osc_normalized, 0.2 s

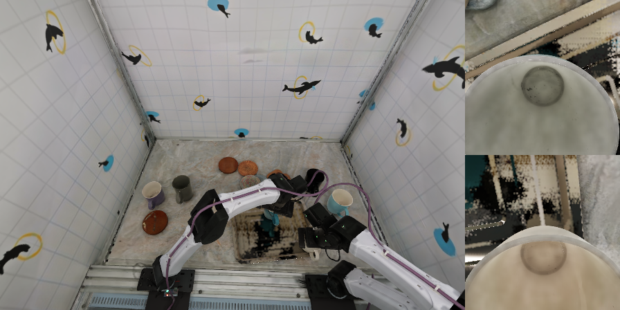R 141 -241 78, 24 -2 -97, -1 -100 1, 95. L 263 -99 86, 24 -3 -97, -27 -96 -3, 95. Camera -124 46 864, 66 3 -75, 4 -100 -1

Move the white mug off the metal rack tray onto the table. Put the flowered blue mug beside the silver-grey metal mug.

[0.008, -0.013, -0.041, -0.013, 0.020, -0.014, -1.00, 0.031, -0.002, -0.039, 0.004, 0.002, 0.000, -1.00]
